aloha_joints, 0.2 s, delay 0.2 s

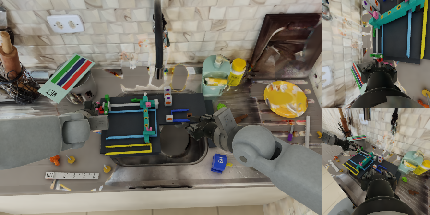R joints -111 -23 71 124 109 -30 12, 496 -166 178, 59 42 -69, 57 -82 0, 35. L joints -68 -74 133 -109 -82 22 -10, 601 170 101, 65 -2 -76, -76 -1 -65, 24. Camera 126 -62 952, 48 -2 -88, -4 -100 0
[-1.186, -1.290, 2.325, -1.897, -1.434, 0.389, -0.169, 0.23, -1.940, -0.400, 1.236, 2.157, 1.899, -0.528, 0.218, 0.34]

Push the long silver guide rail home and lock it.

[-1.184, -1.315, 2.315, -1.697, -1.388, 0.364, 0.251, 0.23, -1.940, -0.400, 1.236, 2.157, 1.899, -0.528, 0.218, 0.34]
